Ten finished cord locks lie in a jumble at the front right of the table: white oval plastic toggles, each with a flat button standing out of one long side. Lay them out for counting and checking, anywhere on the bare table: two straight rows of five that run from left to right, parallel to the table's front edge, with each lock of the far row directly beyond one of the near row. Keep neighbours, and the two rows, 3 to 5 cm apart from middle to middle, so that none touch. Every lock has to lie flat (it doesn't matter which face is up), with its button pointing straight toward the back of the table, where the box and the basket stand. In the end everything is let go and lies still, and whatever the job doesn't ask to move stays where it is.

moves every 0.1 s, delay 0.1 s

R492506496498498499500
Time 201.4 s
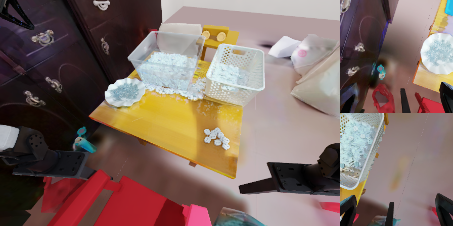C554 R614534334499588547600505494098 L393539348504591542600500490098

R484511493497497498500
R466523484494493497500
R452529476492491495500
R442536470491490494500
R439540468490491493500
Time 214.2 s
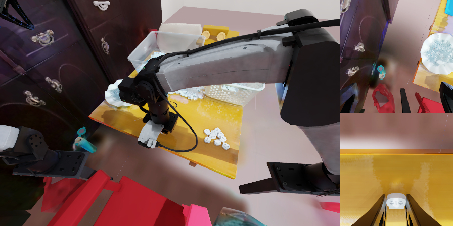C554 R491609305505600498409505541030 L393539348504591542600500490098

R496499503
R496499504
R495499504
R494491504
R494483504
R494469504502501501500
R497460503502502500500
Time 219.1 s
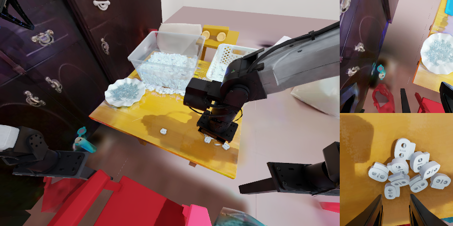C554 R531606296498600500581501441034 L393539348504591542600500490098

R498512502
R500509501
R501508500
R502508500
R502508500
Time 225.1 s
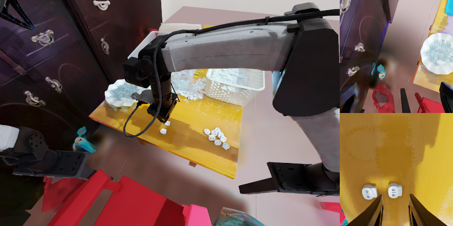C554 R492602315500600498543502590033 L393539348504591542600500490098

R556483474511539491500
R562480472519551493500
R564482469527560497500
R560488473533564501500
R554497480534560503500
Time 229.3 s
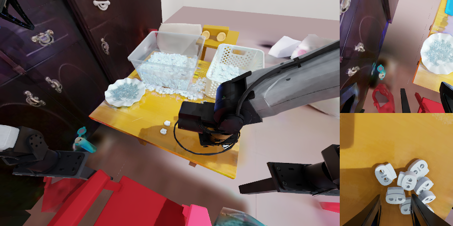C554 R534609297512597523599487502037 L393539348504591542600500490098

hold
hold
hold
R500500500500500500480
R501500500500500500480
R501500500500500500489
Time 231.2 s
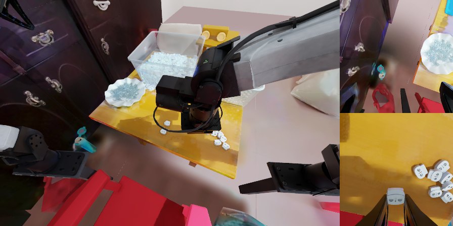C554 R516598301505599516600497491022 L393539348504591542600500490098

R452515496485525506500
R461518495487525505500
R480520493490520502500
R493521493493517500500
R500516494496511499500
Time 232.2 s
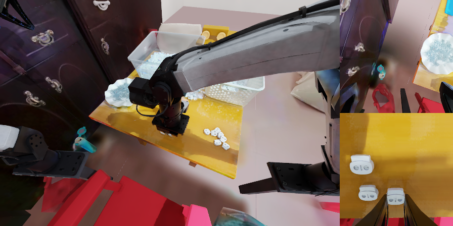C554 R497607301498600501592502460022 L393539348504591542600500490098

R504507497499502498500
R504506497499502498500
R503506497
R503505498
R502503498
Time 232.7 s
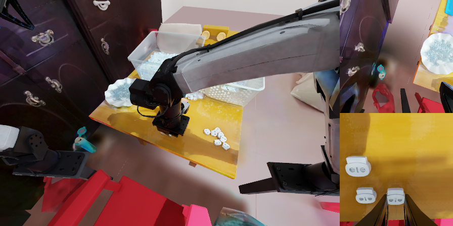C554 R498608301499600500591501458022 L393539348504591542600500490098

R501501498
hold
hold
R500500499499500500514
R500500499500500500514
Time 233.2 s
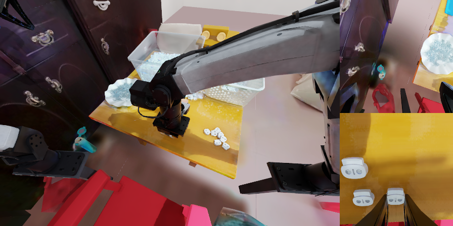C554 R498609301499600500591500458024 L393539348504591542600500490098

R500500499500500500509
hold
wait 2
R498491501
R497483502
R498470502
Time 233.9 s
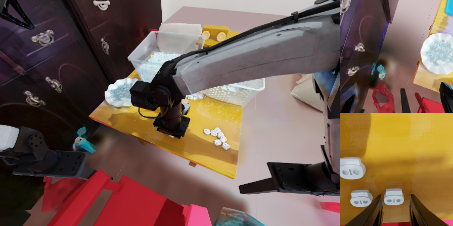C554 R498608301500600499591499458035 L393539348504591542600500490098

R498459502500498501500
R506463500500486500500
R515469500500475500500
R524476500500456501500
R529479503500441502500
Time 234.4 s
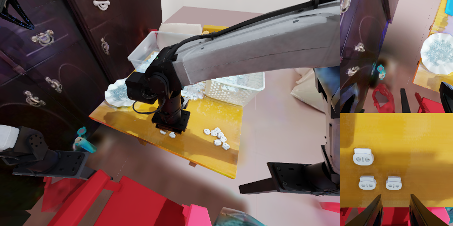C554 R499602300502600498595498469035 L393539348504591542600500490098

R530481506500429503500
R526483508500423505500
R524484508500418506500
R524485508500416507500
R523485509500415507500
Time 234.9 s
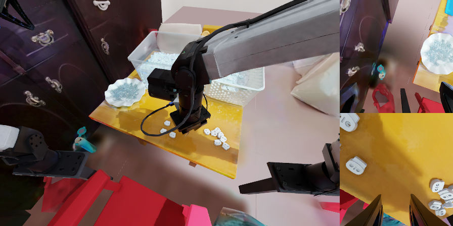C554 R515600300506600494582498557035 L393539348504591542600500490098

R523486509500414507500
R522490509500415507500
R522495509500415507500
R519499508500424507500
R515502508501432507500
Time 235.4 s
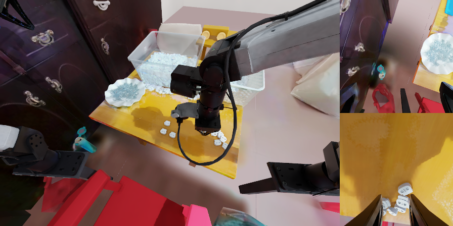C554 R527600302508599493510506599035 L393539348504591542600500490098

R506500507502450507500
R499498507502466507500
R494494507503480506500
R494492506503488506500
R496491504502493505500
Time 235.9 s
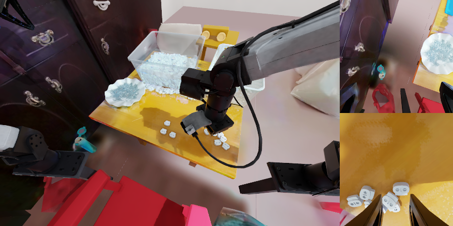C554 R531604303508600495461507592035 L393539348504591542600500490098

R497491503502496504500
R497490503502497504500
R497490503502498504500
R498491503501498503500
R499494502
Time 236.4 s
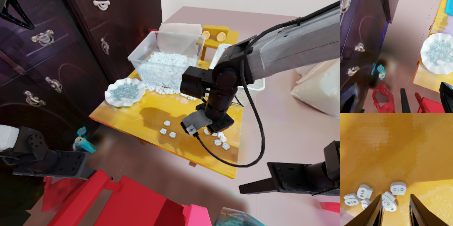C554 R531602304504600497457504590035 L393539348504591542600500490098

R500498501
hold
hold
hold
R500503500500501500506
R501507499500501500506
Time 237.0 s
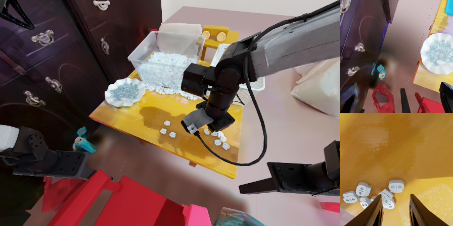C554 R531602304504600498456504590036 L393539348504591542600500490098

R501515500
R502523500
R500523500
R498523501
R498518501
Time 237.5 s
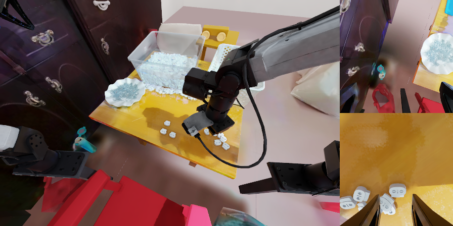C554 R531605304503600498456503590040 L393539348504591542600500490098

R499515500
R501512500
R502511499
R502511499
R503511498
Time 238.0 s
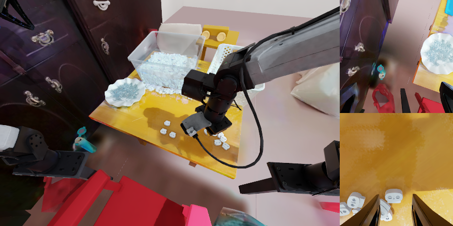C554 R530607304502600499456502590040 L393539348504591542600500490098

R503510498
R502506499
R500502500
hold
hold
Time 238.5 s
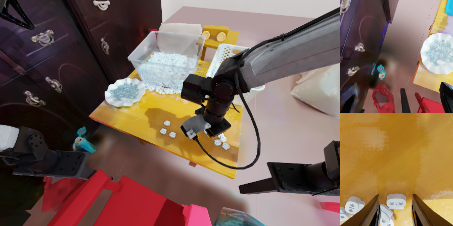C554 R531609304504600498456504590040 L393539348504591542600500490098

hold
R500500500500500500477
R500500500500500500477
R500500500500500500487
hold
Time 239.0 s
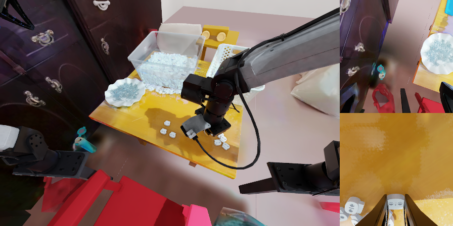C554 R531609304504600498456504590022 L393539348504591542600500490098

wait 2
R499492500500500500506
R498484501
R497472501
R495461502
R482464503500492501500
R470470504500484501500
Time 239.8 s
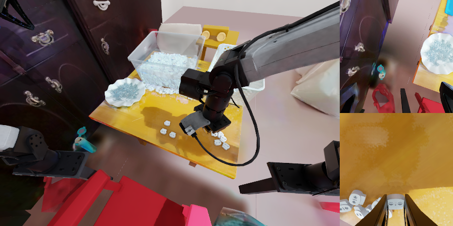C554 R529604305505600497456505590022 L393539348504591542600500490098

R451483506500471501500
R440499504499461499500
R443512501498455497500
R451516499499453497500
R473517497499460498500
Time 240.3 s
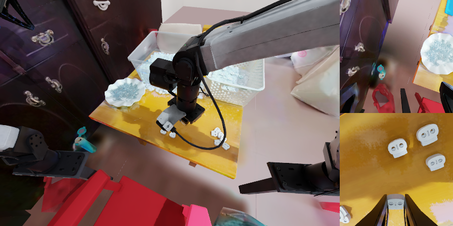C554 R506603311503600499426503567022 L393539348504591542600500490098

R488517495499467498500
R498513494499478498500
R497511495499485500500
R498508495499491500500
R498506494499493500500
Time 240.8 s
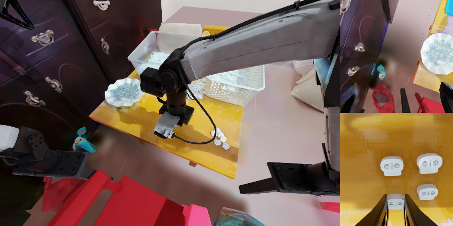C554 R503608311504600499412504547022 L393539348504591542600500490098

R499504494499495500500
R499503494499496499500
R500503493499496499500
R499502494499496499500
R499501494499497499500
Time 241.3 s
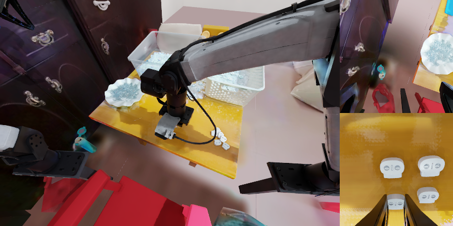C554 R503609311504600500411504545022 L393539348504591542600500490098

R500501495
R500500497
hold
hold
hold
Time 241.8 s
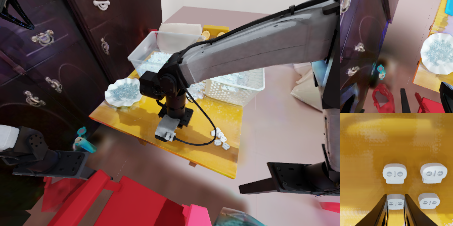C554 R503609310505600499410505543022 L393539348504591542600500490098

hold
hold
hold
hold
R499499501500500501514
R499499501500500501512
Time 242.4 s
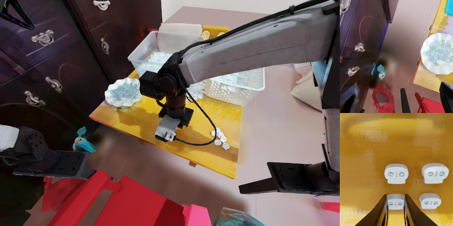C554 R503609310505600499410505543026 L393539348504591542600500490098

R500500500500500501507
R500500501
hold
hold
R499492501
R499484501
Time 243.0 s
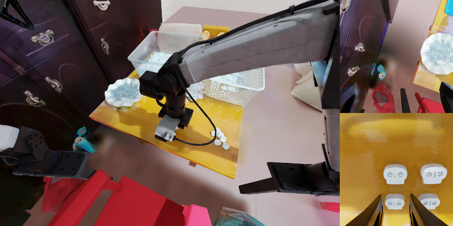C554 R502609310505600499410505543034 L393539348504591542600500490098

R499471501501501500500
R499459501
R511462498503511498500
R523469494505520496500
R538477491510534493500
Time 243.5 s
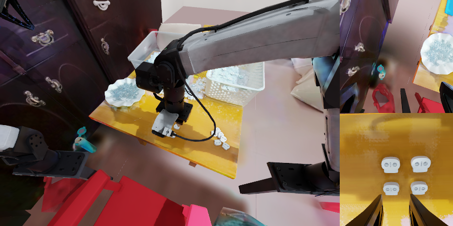C554 R502602310505600499411505546034 L393539348504591542600500490098

R547483489515545492500
R551487490520554493500
R551488492524560495500
R548491496528562499500
R546494498531562502500
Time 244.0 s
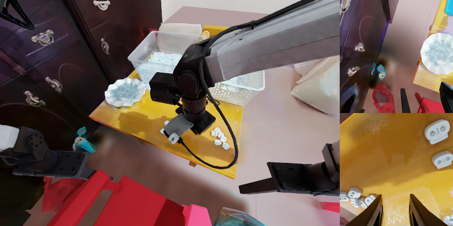C554 R521599303520598508447504585034 L393539348504591542600500490098

R540499500530556504500
R534502501529550505500
R520501505523536506500
R510499507518524506500
R501495508513514506500
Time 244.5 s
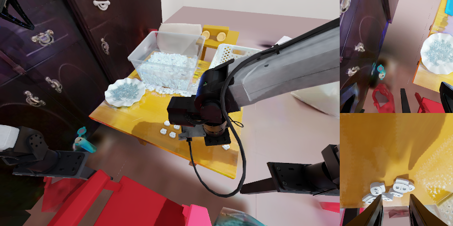C554 R536603299532593520500479598034 L393539348504591542600500490098

R498492508510508506500
R498491506508504504500
R499491506507502503500
R500491505506501503500
R500491505506501503500
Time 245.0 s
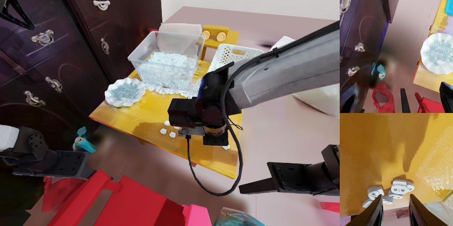C554 R536603299531592523509473596034 L393539348504591542600500490098

R500492504505501502500
R499495503503501501500
R500499502
hold
hold
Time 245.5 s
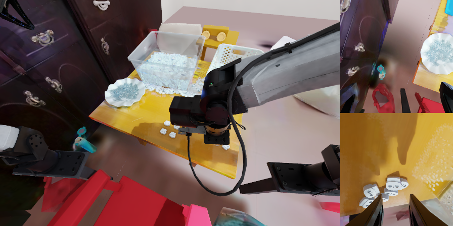C554 R536601300529592527511469595034 L393539348504591542600500490098

hold
R504502503499501500500
R507504506499502501500
R508509506498504501500
R508513505498504502500
R504515504498503502500
R502517501498502502500
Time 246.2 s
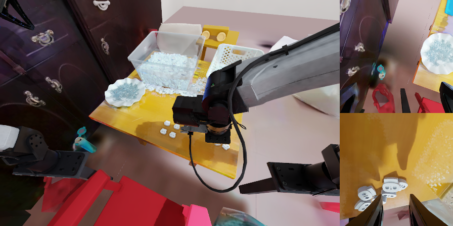C554 R538603302530592526513469594034 L393539348504591542600500490098

R498514499498501502500
R497513498
R498511498
R500511497497501499500
R501510497497501499500
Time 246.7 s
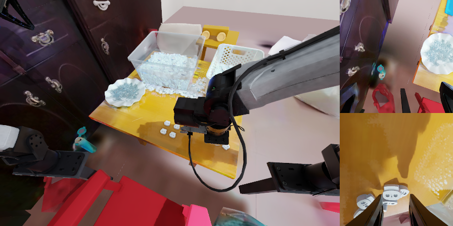C554 R537605302527592527515468594034 L393539348504591542600500490098

R502510497497501498500
R502510497497501498500
R503510497497501498500
R502508497497501499500
R501505498
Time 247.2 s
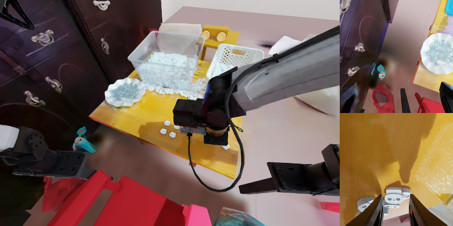C554 R537607302528592526515470594034 L393539348504591542600500490098

R501502499
hold
R502501500
hold
hold
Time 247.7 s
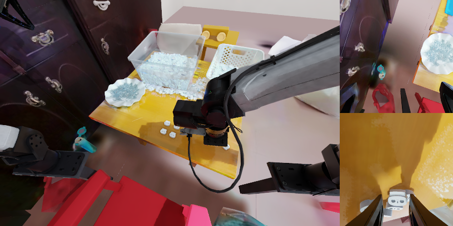C554 R537608301528593524515471595034 L393539348504591542600500490098

hold
hold
hold
hold
R501500501
R502500501
R502501501
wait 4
R501500500500500500484
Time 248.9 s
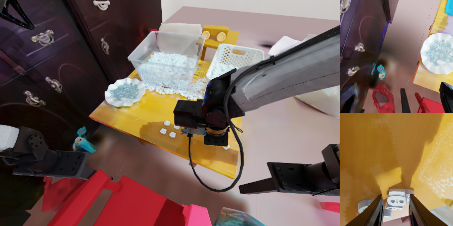C554 R538608301529593524516471594034 L393539348504591542600500490098

R501500500500500500484
R500499501500499500491
R498499500
R498499500
R499499500
R498491501501500500506
R497484501
R496472501
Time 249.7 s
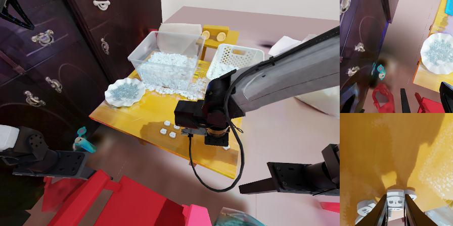C554 R539608301529593523516471594022 L393539348504591542600500490098

R495462501501501502500
R489466499502512507500
R485473496502522511500
R474484493502541517500
R465490491501555522500
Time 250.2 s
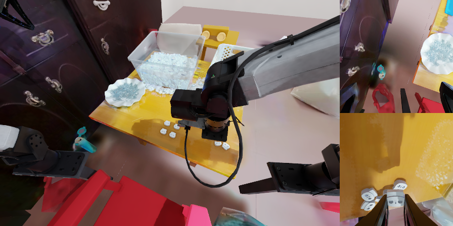C554 R533600302525595522532471590022 L393539348504591542600500490098

R456495490500567524500
R453500489497574524500
R453505488495578521500
R453507488493581520500
R458512489493579516500
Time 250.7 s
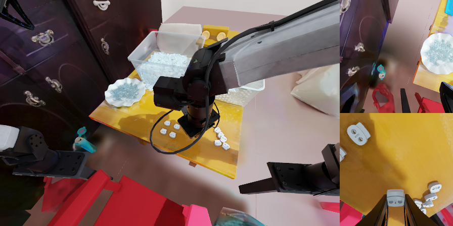C554 R516600299509599507593489534022 L393539348504591542600500490098

R464516491493576513500
R475518494495562509500
R483518497497549506500
R488513499499532504500
R493512499499519503500
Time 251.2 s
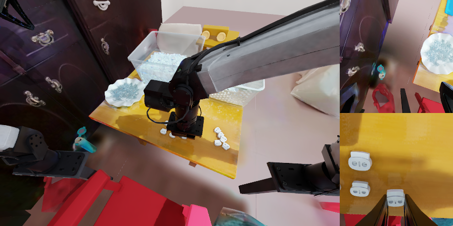C554 R508606298500600500594500465022 L393539348504591542600500490098

R496510499499511501500
R498507499499506500500
R498505499500504500500
R499503499
R500503499
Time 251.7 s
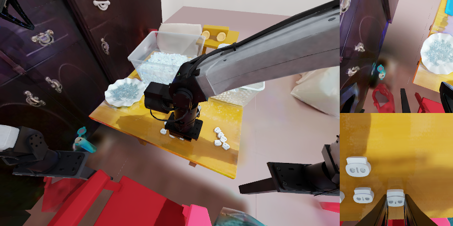C554 R507608297498600500591501458022 L393539348504591542600500490098

R500503499
R500503499
R500503499
hold
hold
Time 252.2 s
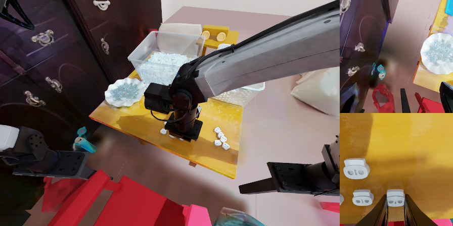C554 R507609297499600499590501456022 L393539348504591542600500490098

hold
hold
R500499500500500500514
R500499500500500500514
R500499500500500500509
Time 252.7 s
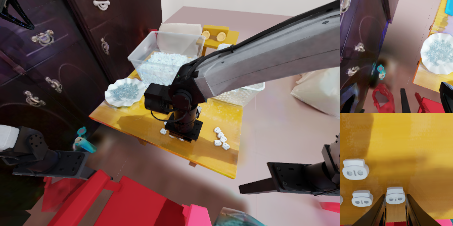C554 R507609297499600499590501456030 L393539348504591542600500490098

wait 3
R499492501
R498484501
R498471501500499500500
R499462501
R514466502500487500500
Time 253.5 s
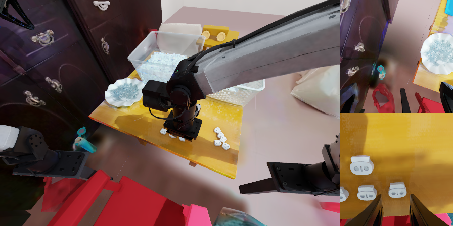C554 R506605298499600499590500456035 L393539348504591542600500490098

R527472504500476500500
R545478509500458501500
R555484515500444501500
R559491518500434502500
R556496519500427504500
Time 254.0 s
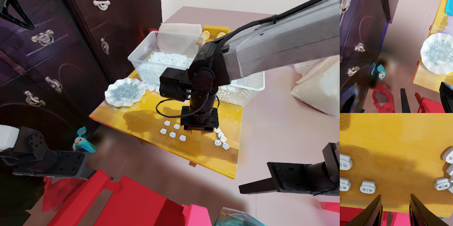C554 R521600300503600497599497490035 L393539348504591542600500490098

R547501517501430505500
R538503516501435506500
R520502512502451506500
R507501510503466506500
R498498507503479506500
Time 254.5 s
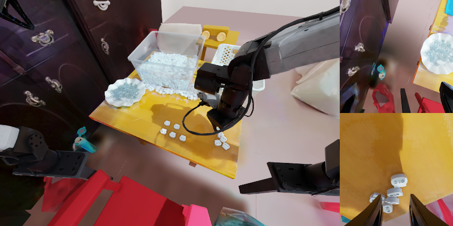C554 R541603304505600493583500556035 L393539348504591542600500490098

R496495506503488505500
R497493505503493505500
R497493505503496504500
R498493504503497504500
R498493504503498504500
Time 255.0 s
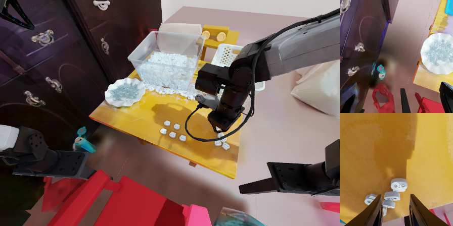C554 R540603305503600494575502566035 L393539348504591542600500490098

R499494503502499503500
R499496503
hold
hold
hold
